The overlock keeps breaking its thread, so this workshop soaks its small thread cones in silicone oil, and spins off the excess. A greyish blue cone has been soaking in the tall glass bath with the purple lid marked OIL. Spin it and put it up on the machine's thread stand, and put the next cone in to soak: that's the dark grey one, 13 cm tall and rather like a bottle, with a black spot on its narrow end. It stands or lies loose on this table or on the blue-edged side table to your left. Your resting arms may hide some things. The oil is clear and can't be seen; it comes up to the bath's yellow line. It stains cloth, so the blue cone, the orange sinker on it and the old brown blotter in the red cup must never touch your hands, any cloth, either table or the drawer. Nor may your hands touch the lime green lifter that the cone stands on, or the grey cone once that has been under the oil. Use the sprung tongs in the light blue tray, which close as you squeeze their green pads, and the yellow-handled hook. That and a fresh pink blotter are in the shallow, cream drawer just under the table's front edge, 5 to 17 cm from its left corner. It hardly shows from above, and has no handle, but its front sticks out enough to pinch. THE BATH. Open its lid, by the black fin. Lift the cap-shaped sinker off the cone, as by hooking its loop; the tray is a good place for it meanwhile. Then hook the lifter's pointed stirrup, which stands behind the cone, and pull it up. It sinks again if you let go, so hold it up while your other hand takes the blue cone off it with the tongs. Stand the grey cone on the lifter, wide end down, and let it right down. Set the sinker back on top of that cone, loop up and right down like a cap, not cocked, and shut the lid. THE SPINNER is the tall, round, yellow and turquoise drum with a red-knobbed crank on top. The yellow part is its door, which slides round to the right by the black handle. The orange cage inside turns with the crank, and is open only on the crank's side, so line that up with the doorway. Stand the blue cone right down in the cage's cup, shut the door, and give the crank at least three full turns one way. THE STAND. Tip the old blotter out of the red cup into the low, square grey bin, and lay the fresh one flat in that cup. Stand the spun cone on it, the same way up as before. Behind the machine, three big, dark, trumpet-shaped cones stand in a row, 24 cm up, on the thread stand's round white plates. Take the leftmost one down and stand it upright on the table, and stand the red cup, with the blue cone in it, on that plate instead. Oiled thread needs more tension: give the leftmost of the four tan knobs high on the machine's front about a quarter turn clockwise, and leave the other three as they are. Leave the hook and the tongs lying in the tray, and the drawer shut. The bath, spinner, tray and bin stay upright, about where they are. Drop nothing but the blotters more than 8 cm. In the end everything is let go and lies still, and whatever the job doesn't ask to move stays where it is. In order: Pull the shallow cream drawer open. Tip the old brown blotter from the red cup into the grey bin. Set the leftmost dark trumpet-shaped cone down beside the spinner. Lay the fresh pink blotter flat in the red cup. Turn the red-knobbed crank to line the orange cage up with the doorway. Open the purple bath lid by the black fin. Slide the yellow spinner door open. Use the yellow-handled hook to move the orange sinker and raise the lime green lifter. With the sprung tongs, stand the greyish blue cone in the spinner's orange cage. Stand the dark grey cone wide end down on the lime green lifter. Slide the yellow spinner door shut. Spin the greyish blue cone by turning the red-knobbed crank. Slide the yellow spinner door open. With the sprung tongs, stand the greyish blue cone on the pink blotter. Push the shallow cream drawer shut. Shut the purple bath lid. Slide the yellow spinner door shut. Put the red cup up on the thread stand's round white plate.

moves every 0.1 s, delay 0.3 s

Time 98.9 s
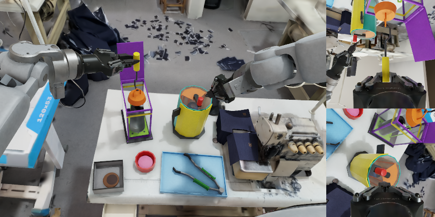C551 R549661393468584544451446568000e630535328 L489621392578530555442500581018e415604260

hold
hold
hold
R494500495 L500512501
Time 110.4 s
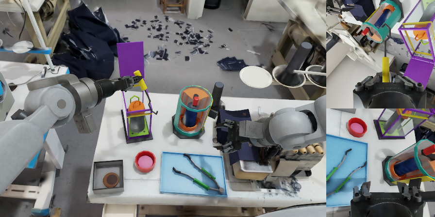C551 R557684362460581542512459590065e653561324 L492634383556541572424560525018e413602245

R494541451484524523500e519564469 L505532466471480490490
R497526469490514513500e513540477 L503538464469481491490
R502511489497505503500 L501541464469482492490
R499498503 L498542465468482492490
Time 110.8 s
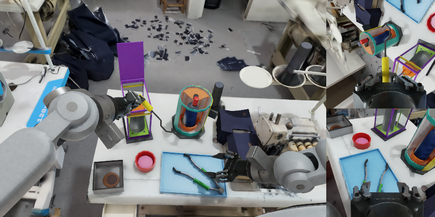C551 R553699343446574541553491585065e662583317 L495647370542563566437572472018e414606244

L496545465467481492490
L494545466468481493490
L494547465467481493490
L493547465466480492490
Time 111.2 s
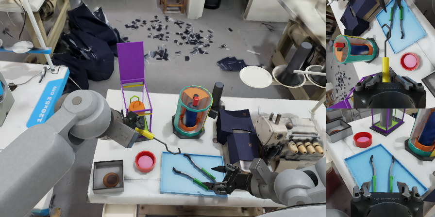C551 R553704338445572542560499580065e665592312 L495665353537584541460554425018e418613248

L493547466466480492490e504504510
L494528481481488496490e499497507
L492510497495497501490
L498499502
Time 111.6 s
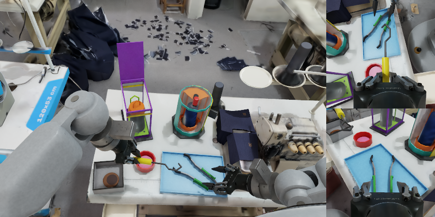C551 R553704338445572542560499580065e665592312 L495684338542591507489513401018e422620252

L499499502
hold
hold
R499507500
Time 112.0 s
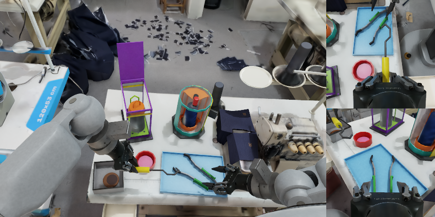C551 R553704338445572542560499580065e665592312 L493689335543590500496502400018e422619254

R498515501
R497517501
R496515502
R495512503
R495512503
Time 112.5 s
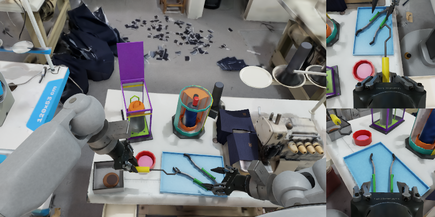C551 R553708338445572542560499580065e664594313 L493689335543590500496502400018e422619254

R497507502
R499503500e501504497
Re502502497
hold
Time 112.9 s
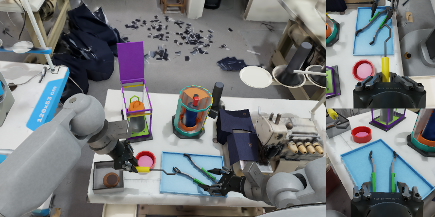C551 R551712339445572542560499580065e661598314 L493689335543590500496502400018e422619254

hold
hold
R500501500499500500481
R500500500499500500481
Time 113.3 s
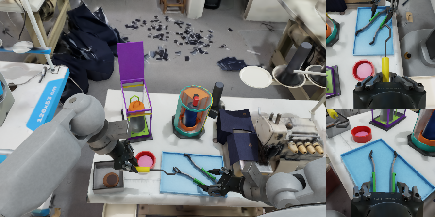C551 R551713339445572542560499580065e661598314 L493689335543590500496502400018e422619254

R500500501500500500486
R500499501500500500495
hold
hold
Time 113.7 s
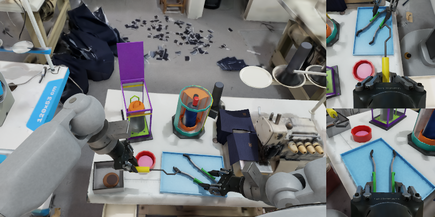C551 R551713339445572542560500580051e661598314 L493689335543590500496502400018e422619254

hold
R500500500500500500506
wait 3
R500493500
R500486500
R499479501500501501500
R499476502501503501500
R498478507502509501500
